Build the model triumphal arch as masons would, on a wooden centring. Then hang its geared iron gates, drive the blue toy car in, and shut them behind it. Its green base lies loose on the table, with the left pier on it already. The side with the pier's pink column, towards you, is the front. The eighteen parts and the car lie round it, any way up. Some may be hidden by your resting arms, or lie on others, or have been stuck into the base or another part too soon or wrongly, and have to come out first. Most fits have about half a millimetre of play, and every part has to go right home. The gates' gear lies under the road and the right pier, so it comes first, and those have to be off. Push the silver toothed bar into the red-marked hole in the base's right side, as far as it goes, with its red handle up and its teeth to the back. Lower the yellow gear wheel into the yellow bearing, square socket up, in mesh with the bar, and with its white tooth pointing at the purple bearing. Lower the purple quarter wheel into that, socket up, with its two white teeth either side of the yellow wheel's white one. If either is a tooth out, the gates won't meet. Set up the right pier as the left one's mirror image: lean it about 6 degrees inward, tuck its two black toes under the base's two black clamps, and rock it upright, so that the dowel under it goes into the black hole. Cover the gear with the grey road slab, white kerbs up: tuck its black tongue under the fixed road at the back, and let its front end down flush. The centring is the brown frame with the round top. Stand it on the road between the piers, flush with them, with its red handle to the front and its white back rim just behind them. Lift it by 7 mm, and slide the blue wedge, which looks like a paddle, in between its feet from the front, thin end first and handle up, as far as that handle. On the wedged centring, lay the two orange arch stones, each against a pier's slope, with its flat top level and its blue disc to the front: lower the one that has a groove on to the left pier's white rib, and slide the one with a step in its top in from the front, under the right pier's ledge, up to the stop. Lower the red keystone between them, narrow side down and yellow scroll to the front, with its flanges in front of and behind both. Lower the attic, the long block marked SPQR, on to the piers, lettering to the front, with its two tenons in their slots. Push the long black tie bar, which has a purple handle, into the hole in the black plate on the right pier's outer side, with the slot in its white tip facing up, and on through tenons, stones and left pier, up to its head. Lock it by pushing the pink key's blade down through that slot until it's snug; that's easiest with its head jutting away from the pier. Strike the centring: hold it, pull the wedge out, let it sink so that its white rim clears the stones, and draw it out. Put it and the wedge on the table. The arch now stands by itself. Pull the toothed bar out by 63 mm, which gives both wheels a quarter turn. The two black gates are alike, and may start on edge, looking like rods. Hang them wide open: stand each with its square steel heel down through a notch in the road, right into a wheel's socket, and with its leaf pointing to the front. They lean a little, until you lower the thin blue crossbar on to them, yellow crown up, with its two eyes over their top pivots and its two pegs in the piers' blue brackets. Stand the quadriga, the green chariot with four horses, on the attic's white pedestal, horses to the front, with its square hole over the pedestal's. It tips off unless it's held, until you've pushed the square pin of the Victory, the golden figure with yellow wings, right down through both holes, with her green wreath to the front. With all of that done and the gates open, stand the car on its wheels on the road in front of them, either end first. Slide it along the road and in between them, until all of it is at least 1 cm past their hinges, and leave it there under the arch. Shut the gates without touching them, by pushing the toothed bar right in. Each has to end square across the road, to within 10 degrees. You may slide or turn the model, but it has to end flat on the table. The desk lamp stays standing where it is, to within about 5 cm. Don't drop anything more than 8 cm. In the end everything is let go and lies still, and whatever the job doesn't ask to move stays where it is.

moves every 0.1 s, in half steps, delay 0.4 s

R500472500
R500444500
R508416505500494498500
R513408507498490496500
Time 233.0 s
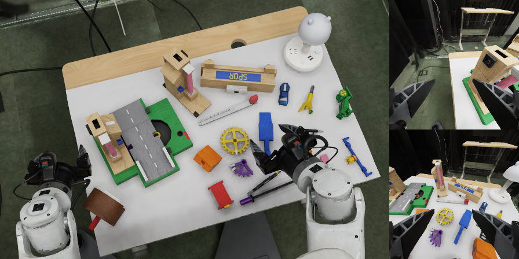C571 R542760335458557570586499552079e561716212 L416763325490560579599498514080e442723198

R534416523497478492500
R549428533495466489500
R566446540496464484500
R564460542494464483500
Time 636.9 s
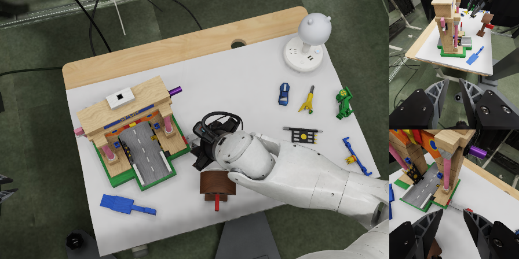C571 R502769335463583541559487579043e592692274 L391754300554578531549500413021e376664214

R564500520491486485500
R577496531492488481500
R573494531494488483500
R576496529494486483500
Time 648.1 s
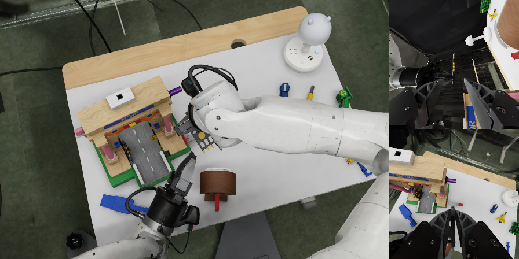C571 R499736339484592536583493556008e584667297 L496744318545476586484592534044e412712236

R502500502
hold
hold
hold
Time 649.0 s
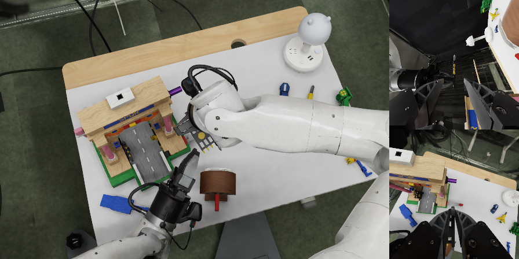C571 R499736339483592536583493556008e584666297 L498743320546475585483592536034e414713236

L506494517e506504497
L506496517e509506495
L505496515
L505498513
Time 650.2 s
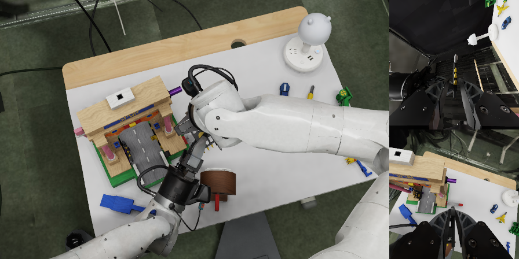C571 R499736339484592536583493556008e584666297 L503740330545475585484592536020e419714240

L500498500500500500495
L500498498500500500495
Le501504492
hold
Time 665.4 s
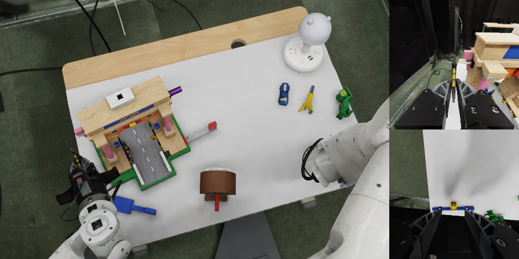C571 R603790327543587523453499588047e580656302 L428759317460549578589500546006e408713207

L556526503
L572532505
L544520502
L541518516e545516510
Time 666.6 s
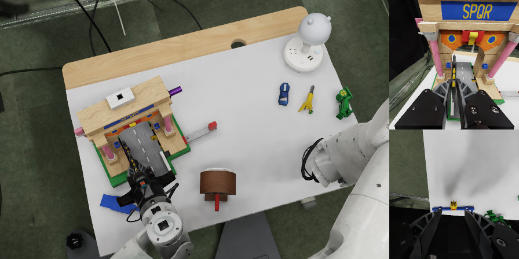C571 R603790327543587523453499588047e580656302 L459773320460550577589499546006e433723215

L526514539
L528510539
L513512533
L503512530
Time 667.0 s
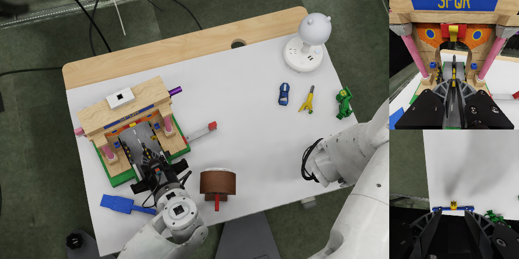C571 R603790327543587523453499588047e580656302 L466776328460550577589499546006e441724223

L498510526
L500506516
L499506512
L497506514
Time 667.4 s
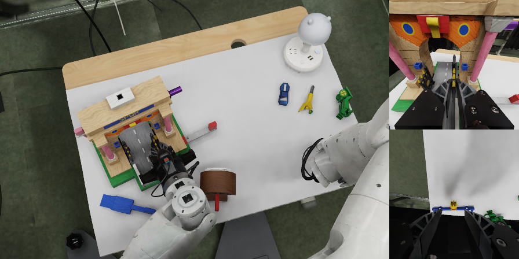C571 R603790327543587523453499588047e580656302 L470778335461549578589499545006e447723229

L495506516
L495506516
L495506514
L495504512
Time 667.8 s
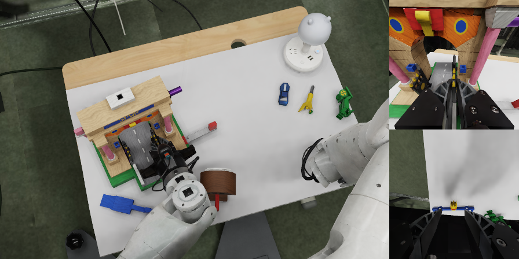C571 R603790327543587523453499588047e580656302 L470780338461549577589500545006e448722232

L497502508
L500500504
hold
hold
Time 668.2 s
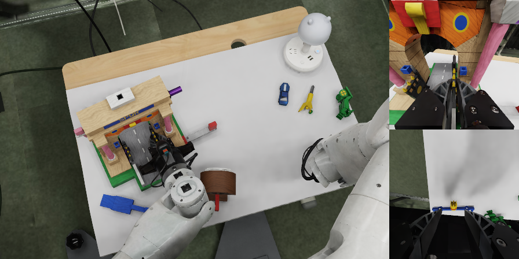C571 R603790327543587523453499588047e580656302 L469781341461549577589500546006e449722234

L500506504
L497512506
L496510504
L498504502
hold
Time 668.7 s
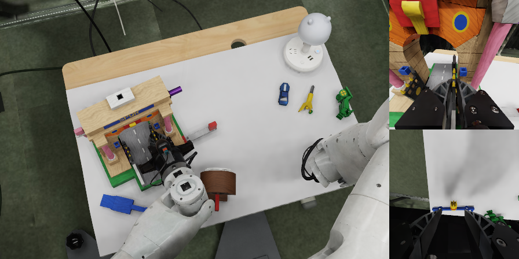C571 R603790327543587523453499588047e580656302 L469781341461549578589500546006e449721235

hold
hold
hold
L500504500
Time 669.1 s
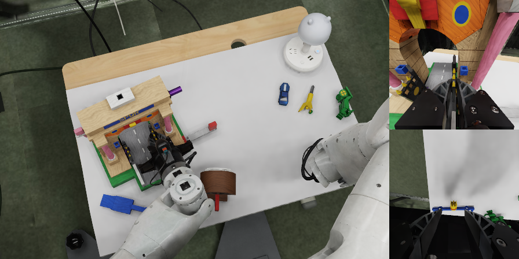C571 R603790327543587523453499588047e580656302 L469783342461549577589500546006e449721235

L500510498
L500512498
L500512498
L500508500
L500506500
L500506500
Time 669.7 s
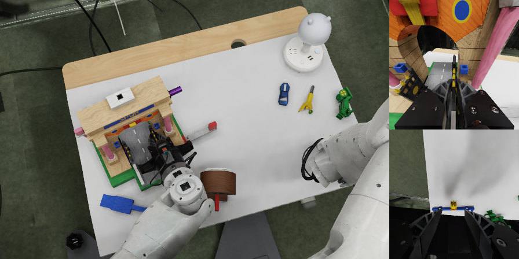C571 R603790327543587523453499588047e580656302 L469784342461549578589500546006e450721236

L498506498
L498506498
L498506498
L498506498
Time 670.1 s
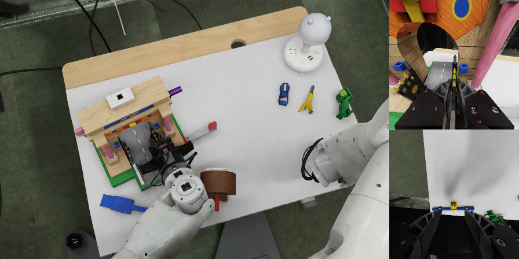C571 R603790327543587523453499588047e580656302 L469784342460549578589499546006e450721236

L498506498
L498506498
L498506498
L498506498
L498506498
L498506498
L498506500
L498504502
L498504500500508500495
L496504500500514500495
L496504498500504500495
L496504498500492500495
L498504496498486502495
L500502498498486502495
L500502498500498500495
L500502498500510500495
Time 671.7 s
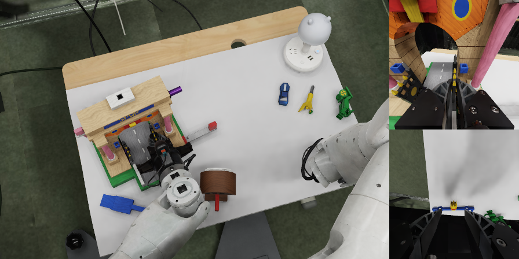C571 R603790327543587523453499588047e580656302 L469784342463549579590499543006e448721235

L500502496500514502495
L502502498500514500495
L502502498500502500495
L502500500500492500495
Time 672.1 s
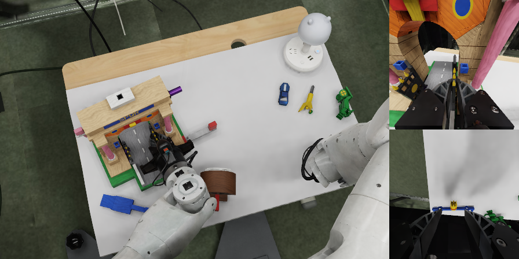C571 R603790327543587523453499588047e580656302 L469785342460549578589499546006e451721236

L504500502500486500495
L502500502500486500495
L500500502500498500495
L498500500500510500495
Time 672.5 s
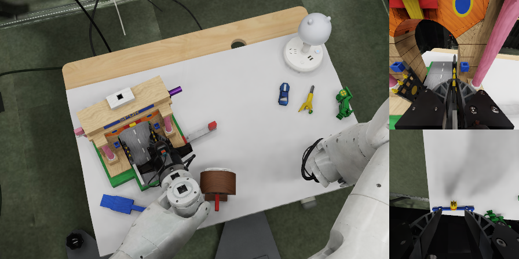C571 R603790327543587523453499588047e580656302 L469785342462549579590499543006e449721235

L500500498500510500495
hold
hold
hold
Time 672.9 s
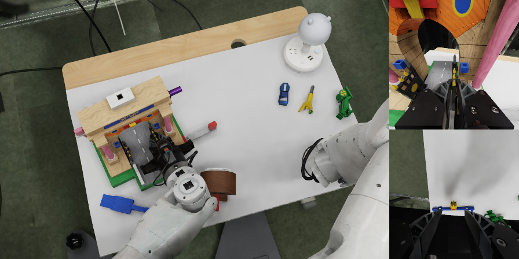C571 R603790327543587523453499588047e580656302 L469785342459549577588499548006e452721237

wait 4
L500506498
L500510500
L500514500
L500512500
L500506500
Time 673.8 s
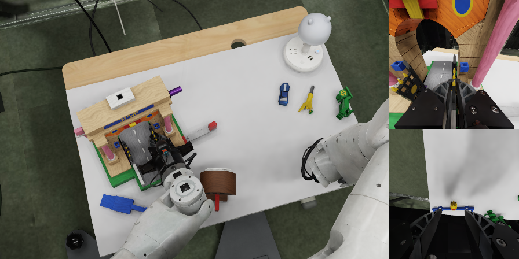C571 R603790327543587523453499588047e580656302 L469785342461549578589499545006e450721236

hold
hold
hold
hold
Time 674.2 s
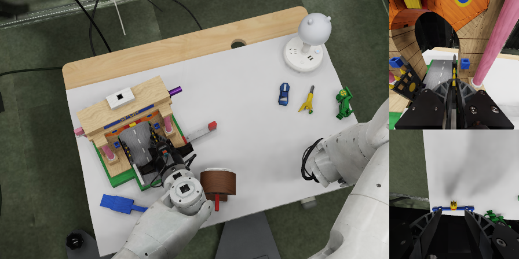C571 R603790327543587523453499588047e580656302 L469787342461549578589499545006e451721236

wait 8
L500504500500500500514
L500504500500500500513
L498502498498500500509
hold
hold
hold
hold
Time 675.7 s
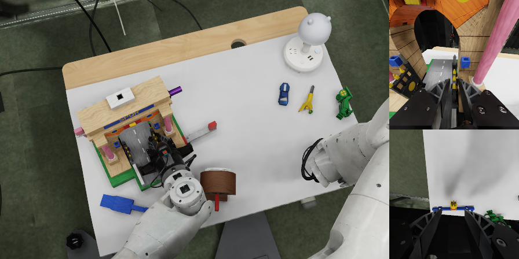C571 R603790327543587523453499588047e580656302 L469788342461549578589499545017e451721236

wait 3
R506516505500502500485
R511528507498502500485
R512522501498500500491
R512520499
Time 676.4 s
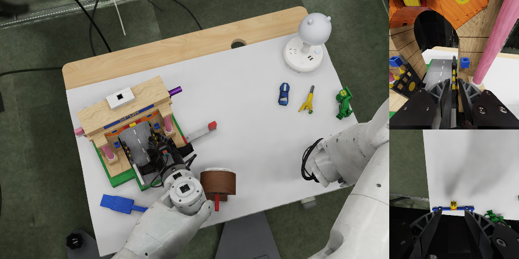C571 R603790327543587523453499588047e579657302 L469787342461549578589499545017e451721236

R510520503
R508518503
R506516501
R504514502
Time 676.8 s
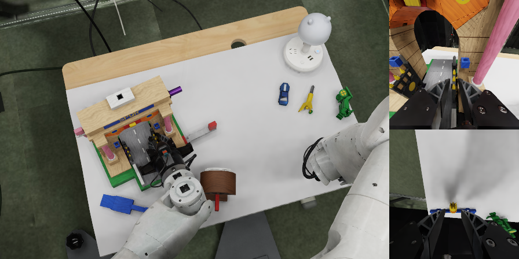C571 R605794328543588523454499589032e579660302 L469787342461549578589499545017e451721236

R504514502
R504512500
R504512500
R504512500
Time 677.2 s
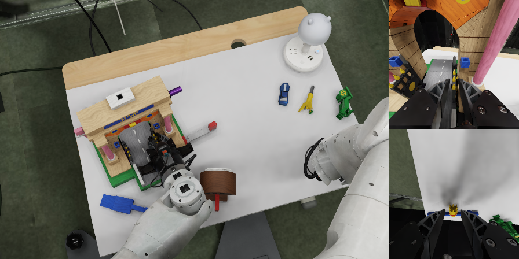C571 R607797329543588523454499589032e578663302 L469787342461549578589499545017e451721236

R502508502
R500504500498502500467
R500502500498502500467
R498502500500500500482
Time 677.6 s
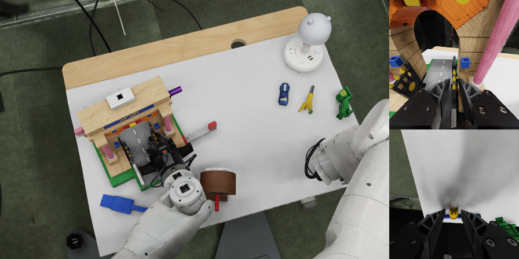C571 R608799329543587523454499589032e578665302 L469787342461549578589499545017e451721236

R500502498500500500484
R498502500500500502484
R498502498500500502484
hold
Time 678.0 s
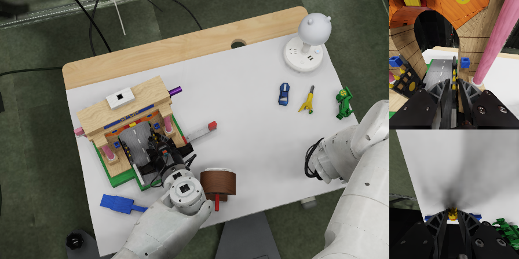C571 R608800330543588522455500589017e577666302 L469787342461549578589499545017e451721236

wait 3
L507492489
L512484475
L526472454500504500500
L534462439500508502500
L532458433496522502500
L524458434492534501500
L501458442492536501500
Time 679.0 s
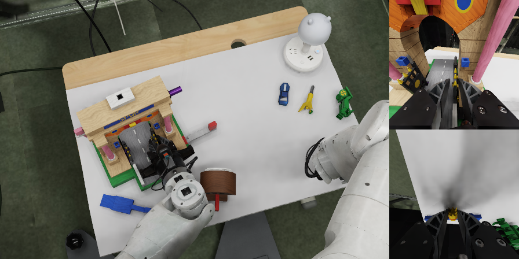C571 R608800330543588522455500589017e577666302 L470785338461549578589500545017e449722233

L491458449492538501500
L470460457492538501500
L459460462492536501500
L447464469492534503500
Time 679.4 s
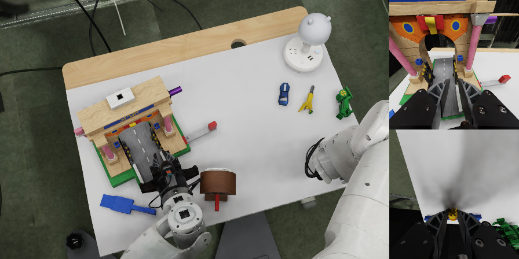C571 R608800330543588522455500589017e577666302 L474777326473552581596504529017e437723221

L440466476492532503500
L451474487496522504500
L450474493498520502500
L445478489494526501500
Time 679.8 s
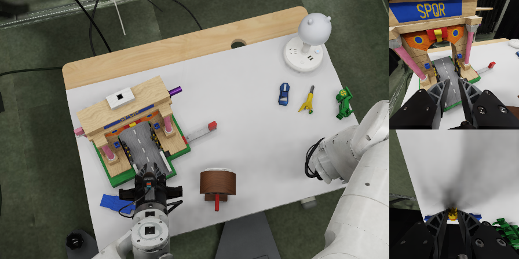C571 R608800330543588522455500589017e577666302 L468770316495558581600506502017e416717213

L434476492496522504500
L436478494498520504500
L434480492496524504500
L426480495496524504500
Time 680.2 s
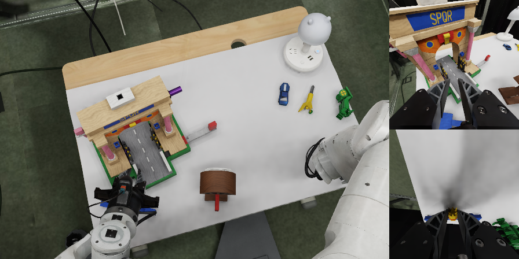C571 R608800330543588522455500589017e577666302 L458766312510562578598506483017e399706209

L426480497496522504500
L424484497496522504500
L420484496496522504500
L446490501497512506500
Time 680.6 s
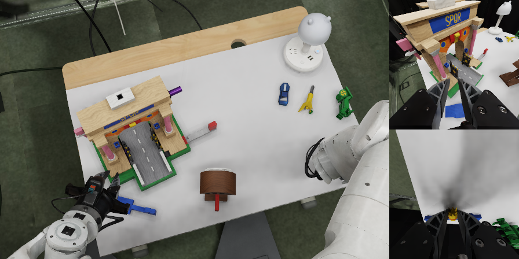C571 R608800330543588522455500589017e577666302 L444762309524566571593506464017e386690206

L448490501497512506500
L442490495496520502500
L416488498496522504500
L446492501498512504500
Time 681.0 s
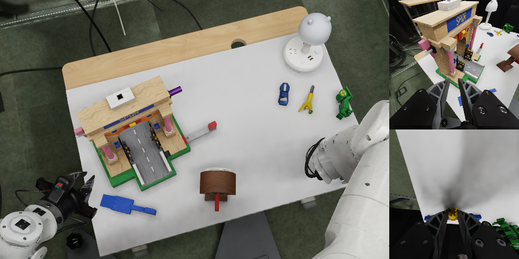C571 R608800330543588522455500589017e577666302 L432759308532569565587506451017e380678204

L446492501498512504500
L440492492494522501500
L416488496495522506500
L418488498495522506500
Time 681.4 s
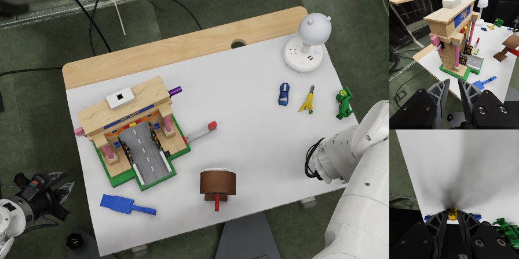C571 R608800330543588522455500589017e577666302 L421758307539571558580505440017e378672204

L426490495496522504500
L438492498498518502500
L458494500498512502500
L468496499498510502500
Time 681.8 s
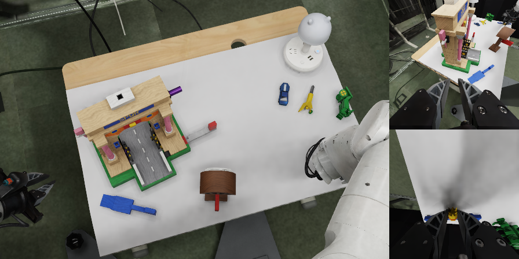C571 R608800330543588522455500589017e577666302 L410756304547574548569503428017e377670204

L472496497498512502500
L472496497498510502500
L478496500498508500500
L482498500500506500500
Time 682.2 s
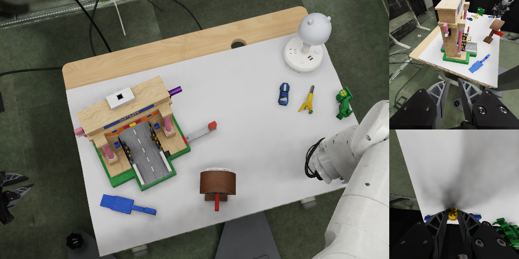C571 R608800330543588522455500589017e577666302 L399755302551576539559502420017e377671207

L484498500500506502500
L484498498498506502500
L486498499500506500500
L486498499500506500500
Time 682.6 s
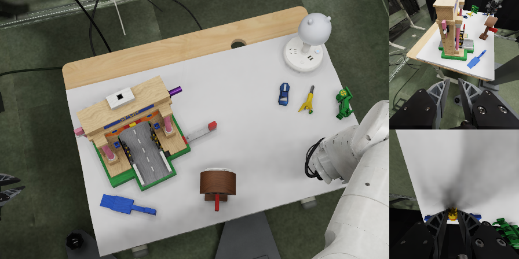C571 R608800330543588522455500589017e577666302 L394755301553577534554500416017e377672209

L490500499
L496500504
hold
hold
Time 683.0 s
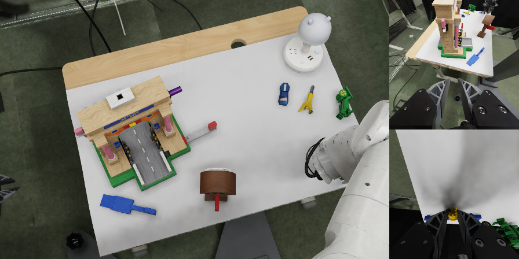C571 R608800330543588522455500589017e577666302 L392754300554578531550500413017e378673210

hold
hold
hold
hold
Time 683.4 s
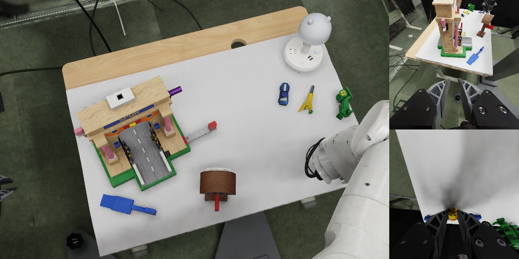C571 R608800330543588522455500589017e578665302 L391754301555578531549500413017e378673211

R498480500
R498458498
R491444505502504502490
R479442508503506506490
R455452510507510515490
R439464508510516519490
R441474508508516519490
R439476506508516519490e533480475
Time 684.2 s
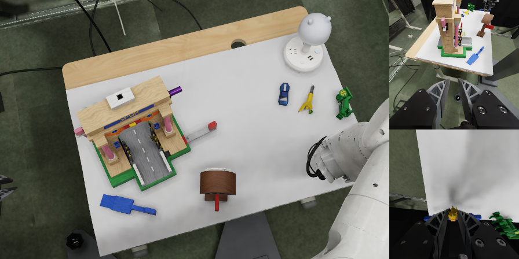C571 R606792328541589521455499589017e580658301 L391754301555578531549500413017e378673211

R435474504508518521490e537484469
R442478501506516521490
R442478501506516519490
R436476502508518521490
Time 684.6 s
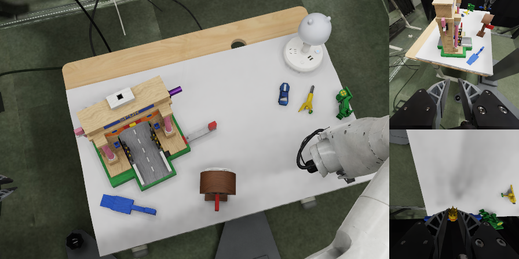C571 R595786329532592522464490593017e584652298 L391754301555578531549500413017e378673211

R440478502506516521490
R442480502506516519490
R435478504508516521490
R442482501506514519490e525510474
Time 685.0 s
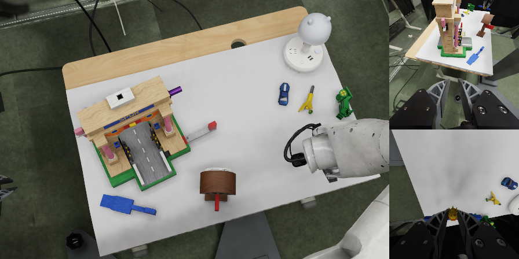C571 R582782329521595523477482596017e590649293 L391754301555578531549500413017e378673211

R444482499506516519490e525514474
R436484494506518521490
R444488493504516518490
R444488495504514518490
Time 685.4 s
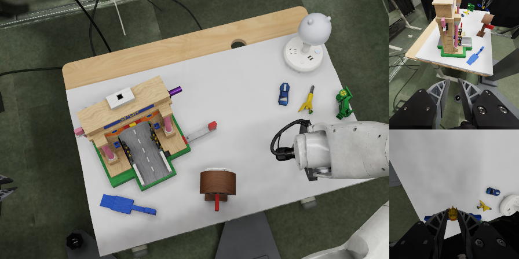C571 R567777331509596527491474596017e594649289 L391754301555578531549500413017e378673211

R438486496506516521490
R442488495504514518490
R443492491502514518490
R436490494504516520490e502522496
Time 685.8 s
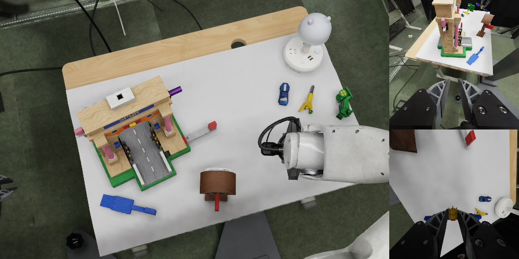C571 R555774331499595531506469595017e597651286 L391754301555578531549500413017e378673211

R442492493504512518490e502522496
R447498487502514518490
R439496490504516520490
R440494492504512516490
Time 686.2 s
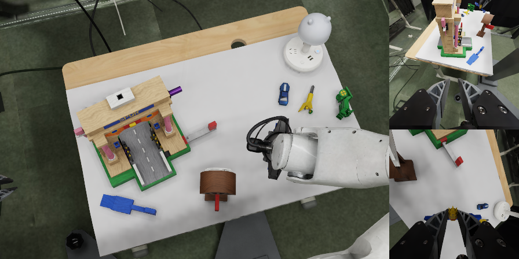C571 R543771331490593536520466592017e597653286 L391754301555578531549500413017e378673211

R439498488502512516490
R430494493504514520490
R439496490504512518490e485528513
R439500488504512518490e483532512
